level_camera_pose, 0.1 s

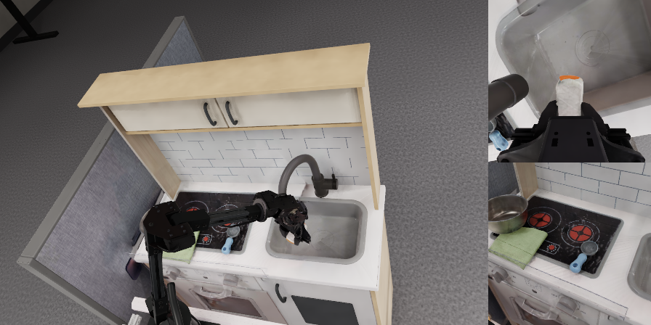R -151 843 529, -17 98 14, 73 22 -64, 26. Camera 952, -23 70 67, 95 31 0
R462711382483598514573522436026

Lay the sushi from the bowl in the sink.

R470714384482598513578522441000
